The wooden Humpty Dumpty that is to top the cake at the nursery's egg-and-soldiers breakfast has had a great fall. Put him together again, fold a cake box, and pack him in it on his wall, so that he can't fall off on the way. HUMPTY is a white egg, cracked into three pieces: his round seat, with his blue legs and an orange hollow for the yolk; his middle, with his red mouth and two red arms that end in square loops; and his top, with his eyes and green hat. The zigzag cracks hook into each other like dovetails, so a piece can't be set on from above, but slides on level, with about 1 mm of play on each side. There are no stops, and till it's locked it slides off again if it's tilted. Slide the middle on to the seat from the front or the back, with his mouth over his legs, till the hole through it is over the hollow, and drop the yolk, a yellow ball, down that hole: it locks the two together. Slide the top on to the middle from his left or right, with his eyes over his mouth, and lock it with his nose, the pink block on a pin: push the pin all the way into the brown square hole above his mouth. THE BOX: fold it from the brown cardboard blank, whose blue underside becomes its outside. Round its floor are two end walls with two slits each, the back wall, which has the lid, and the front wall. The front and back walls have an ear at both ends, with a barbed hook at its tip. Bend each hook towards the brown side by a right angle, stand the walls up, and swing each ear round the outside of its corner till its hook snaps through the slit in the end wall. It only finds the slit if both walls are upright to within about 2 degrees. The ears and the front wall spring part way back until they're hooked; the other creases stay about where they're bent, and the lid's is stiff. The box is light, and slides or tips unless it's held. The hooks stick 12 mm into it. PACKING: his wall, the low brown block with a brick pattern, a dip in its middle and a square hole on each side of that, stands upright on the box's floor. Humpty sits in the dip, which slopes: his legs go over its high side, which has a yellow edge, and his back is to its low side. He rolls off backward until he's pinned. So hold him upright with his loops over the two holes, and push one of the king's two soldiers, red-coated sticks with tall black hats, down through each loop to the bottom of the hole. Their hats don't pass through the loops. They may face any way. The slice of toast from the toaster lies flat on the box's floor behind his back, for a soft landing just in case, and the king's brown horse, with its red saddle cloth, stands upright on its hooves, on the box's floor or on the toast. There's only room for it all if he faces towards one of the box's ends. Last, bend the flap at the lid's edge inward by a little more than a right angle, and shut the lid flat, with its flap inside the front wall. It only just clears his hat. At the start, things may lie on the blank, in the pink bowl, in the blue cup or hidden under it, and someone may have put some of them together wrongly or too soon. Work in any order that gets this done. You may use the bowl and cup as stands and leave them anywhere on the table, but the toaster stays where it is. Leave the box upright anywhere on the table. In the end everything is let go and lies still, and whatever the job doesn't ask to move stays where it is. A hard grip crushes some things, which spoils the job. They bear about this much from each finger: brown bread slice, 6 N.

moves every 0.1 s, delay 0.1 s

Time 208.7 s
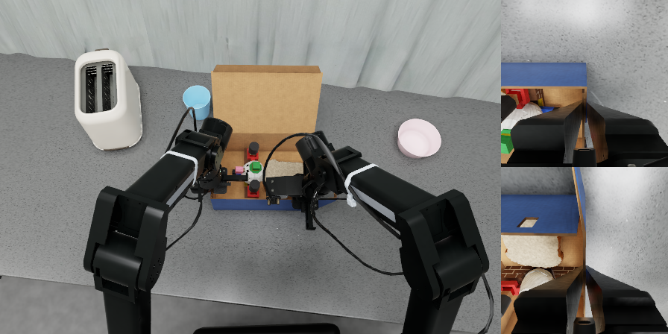C567 R526721316473596505498504400004 L480722323500600507400500501005

R501501497499500500512
R499497502
R499497503
R499497503
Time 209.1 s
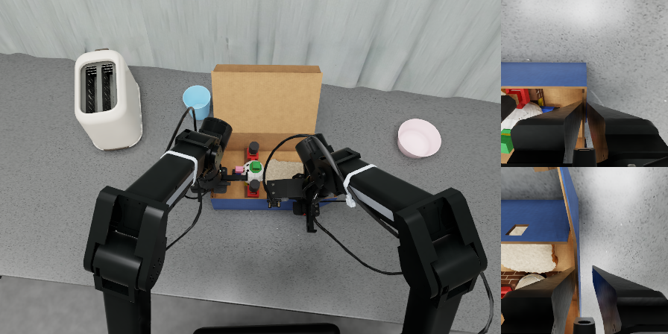C567 R527722315474597502498502400018 L480722324500600508400500501005

R499498502
R499498501
hold
R504485500500506500538
R510471500499513500538
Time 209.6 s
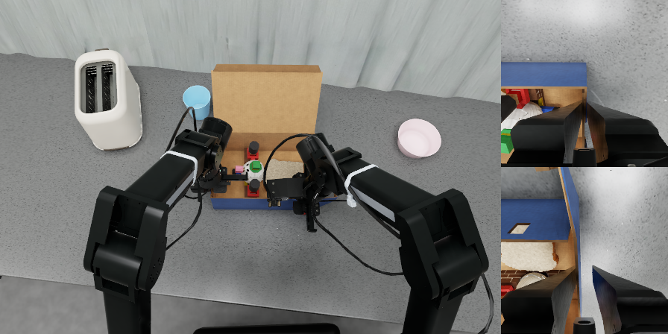C567 R527720315474596504497503400031 L480722324500600508400500501005

R512476501497524499525
R510490501496532498507
R509499501495536498500
R508500502496537498500
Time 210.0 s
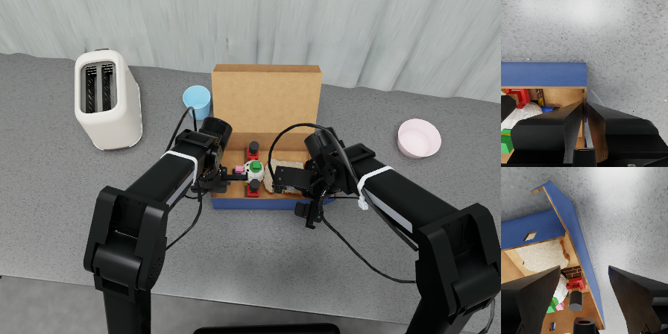C567 R530714315476597507468499405056 L480722324500600508400500501005

R508499504497538499500
R508498504497538498500
R508498505497538498500
R508499504497537498500
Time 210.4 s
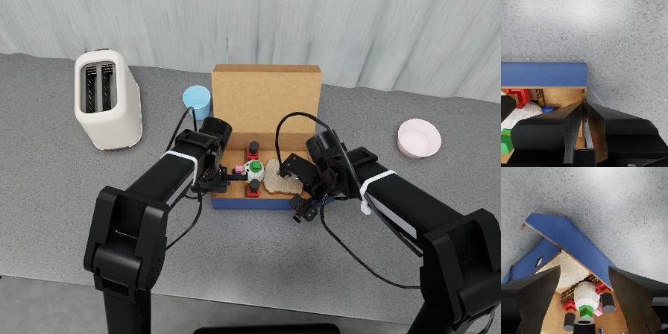C567 R533713317483598512426496433056 L480722324500600508400500501005

R509498504498537498500
R509497504498537498500
R509497504497538498500
R509497504497538498500
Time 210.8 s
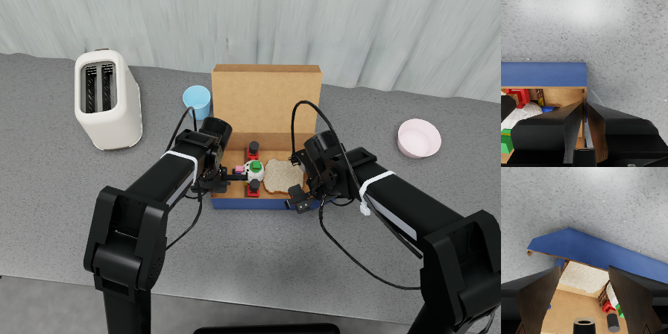C567 R536713318490599513404494473056 L480722324500600508400500501005

R509498504497538497500
R510498503497537497500
R510498503498537497500
R511498503497538497500
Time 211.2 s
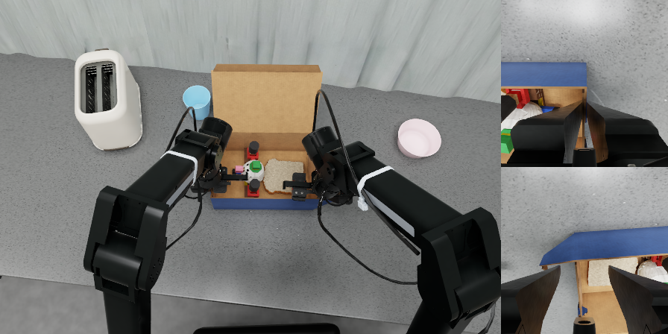C567 R539712318497599511402495518056 L480722324500600508400500501005

R510499503498534496500
R510499503498530496500
R509499503499522496500
R508499502499517497500
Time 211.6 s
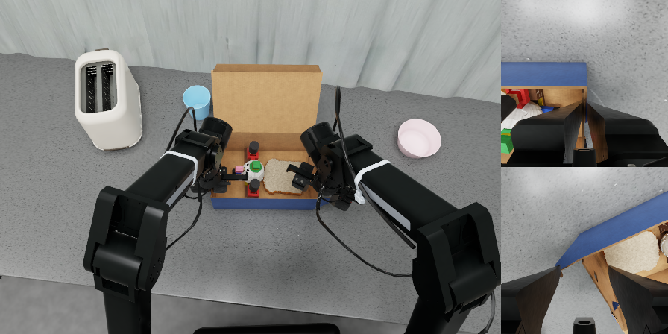C567 R540712319502600508413498549056 L480722324500600508400500501005

R507500502500510497500
R506500503501505497500
R505500503501502497500
R505500503501501497500
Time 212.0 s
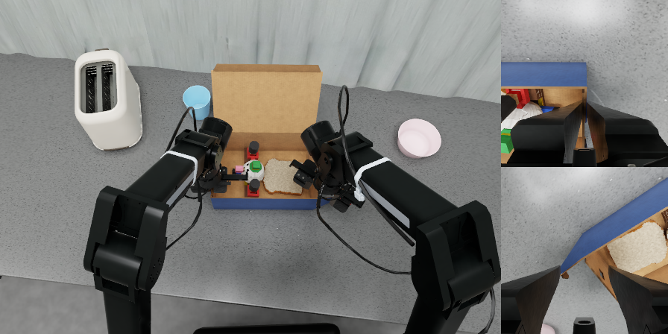C567 R541711319503600506419499558056 L480722324500600508400500501005

R505500503501501497500
R505499502501501497500
R504500502
R502500501
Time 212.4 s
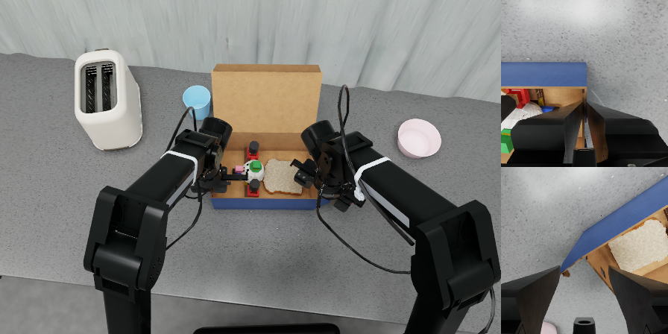C567 R542711319504600507419500559056 L480722324500600508400500501005

hold
hold
hold
R500511501
R500521502
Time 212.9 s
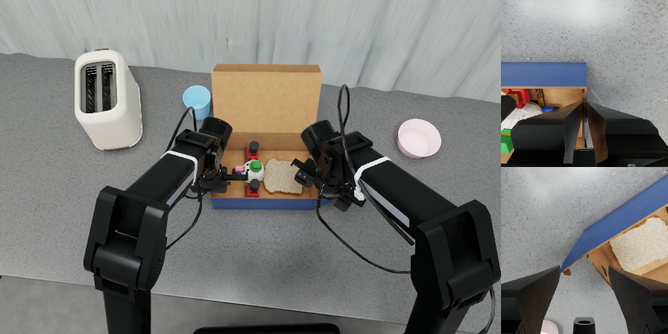C567 R543712320505600507419500559056 L480722324500600508400500501005

R500521502
R500517503501495500500
R500514504501490500500
R500510503501491500500
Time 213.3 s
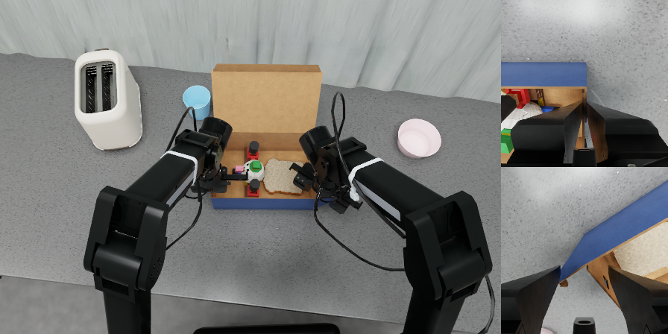C567 R543719320505600507418501557056 L480722324500600508400500501005

R500505503500488500500
R499502504500483500500
R498501505500479500500
R496500506501478501500
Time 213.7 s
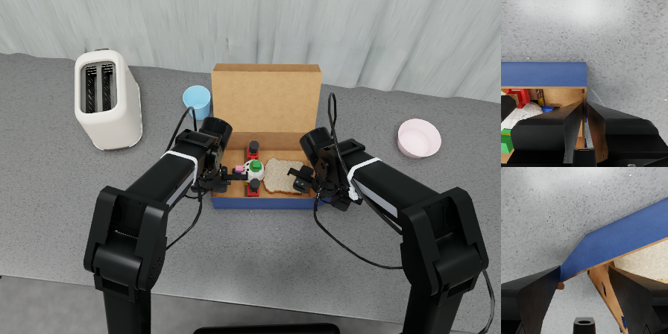C567 R543721321505600507410502543056 L480722324500600509400500501005

R495500507501478501500 L499500498
R495500507501478501500 L499500497
R496500507501478502485 L500500497
R497500507501478502485 L500500497
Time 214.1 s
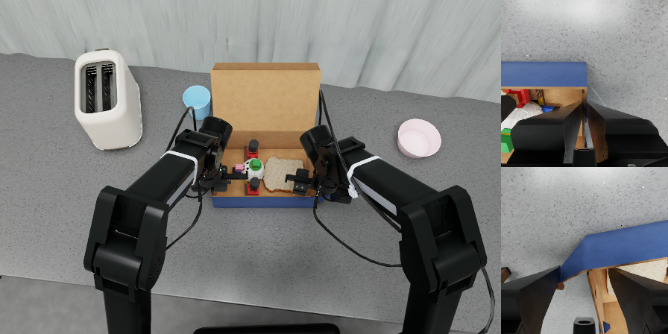C567 R542721322504600508401503515051 L480722325500600509400500500005

R496499508501485502480 L499500497
R495499509501492502488 L500500497
R495499507501497503480 L500501497
R495500505501498503485 L500500497
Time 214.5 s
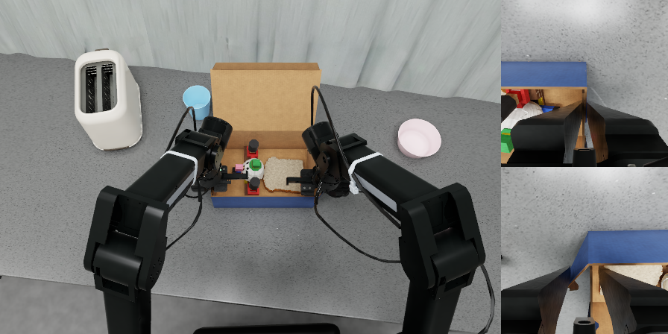C567 R543721325504600508400503504026 L480722325500600509400500500005

R494500504501499503475 L500500497
R494500503501499503481 L500500497
R499500503501499500493 L499501497
R500500503 L499500498
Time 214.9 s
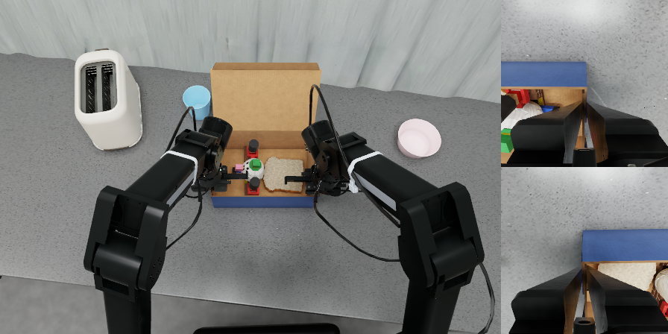C567 R541721325501600508400500502005 L480722325500600509400500500005

R501500503 L499500498
R501500503
R501500503
R500500503
R501500502
R501500502
R500500502
R501500502
R501500502
R501499502
R501499502
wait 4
L500500499500500500526
L500500499500500500526
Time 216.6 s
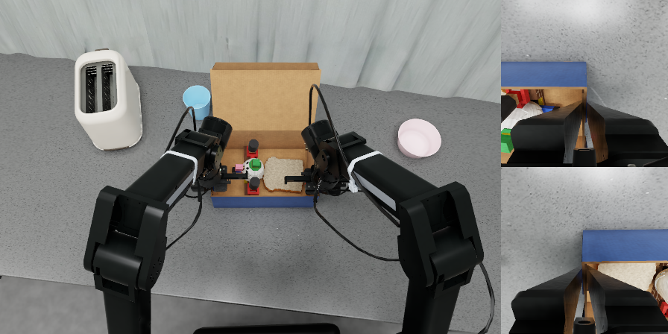C567 R541721325501600508400501502005 L479722324500600508400500501012

L501500501501500500518
L502499506503499499500
R499500498 L502499506503499499500
R500500498 L502499504
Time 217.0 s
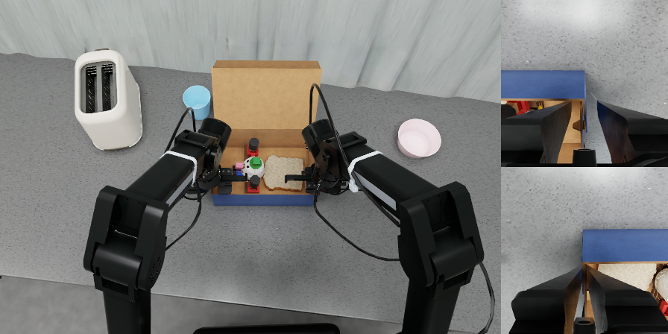C567 R541721326501600509400501502005 L479723323500600507400500501029

R500500498 L501499502
R500500498
R500500498
R500500498 L499477499
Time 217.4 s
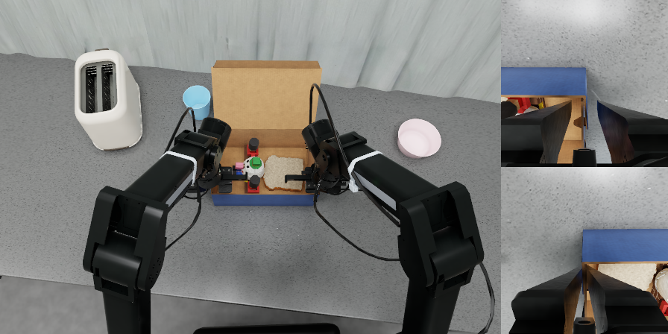C567 R541721326501600509400501502005 L480722324501600508400500501029

R500500498 L498454497501501501500
R500500498 L486445504504507502500
L474451511507513504500
R500501498 L465457516508518506500
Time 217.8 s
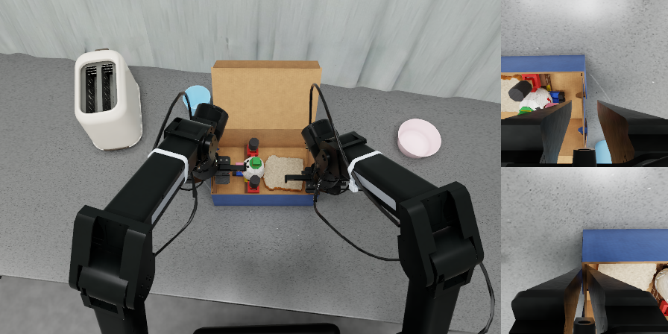C567 R541721326501600509400501502005 L477706326501599513400500505029

L465456520509521506500
L472454524512525506500
L476454525513527507500
L486456528515529507500
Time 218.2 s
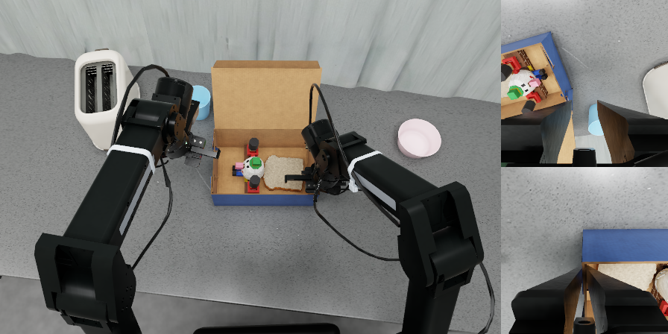C567 R541721326501600509400501502005 L464687335499595530406489533029

L493460530515531507500
L504465531516532507500
L511469533517532506500
L520475533517532506500
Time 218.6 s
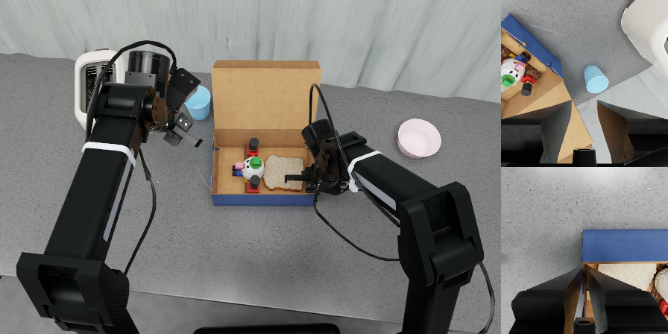C567 R541721326501600509400501502005 L462674345504589546423473558029

L525478533517532506500
L534484532517532506500
L542488532517532506500
L551494531517530506500
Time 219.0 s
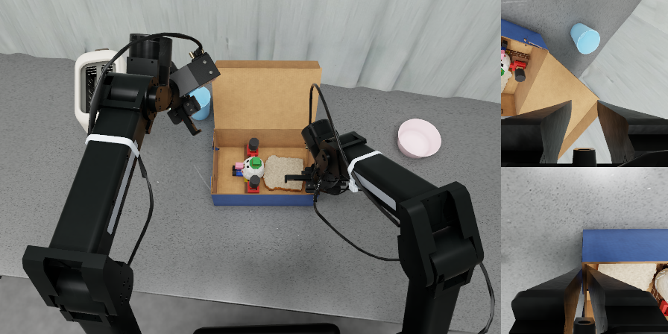C567 R541721326501600509400501502005 L471667357517578560452454575029

L555499529516529505500
L558505525515526505500
L558509522513523504500
L551509518511518503500
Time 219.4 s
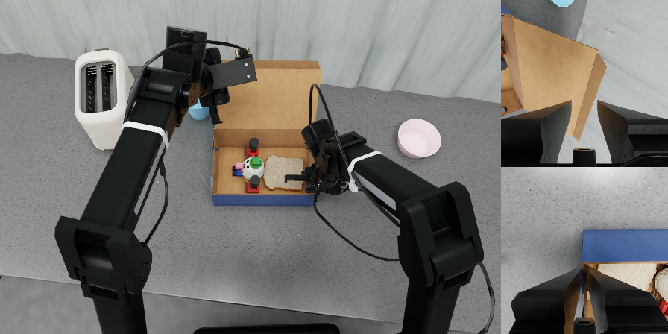C567 R541721326501600509400501502005 L490668368533569565483437576029

L544508515509515502500
L531506512507511501500
L524505509505509500500
L514503505502505500500
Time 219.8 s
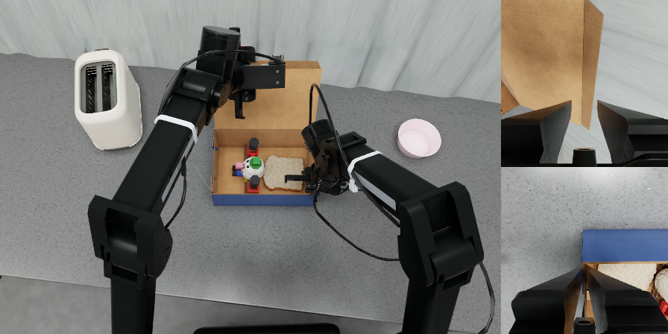C567 R541721326501600509400501502005 L505671374542564565498429571029

L507501502501503500500
L503501501
L502503501
L502503500
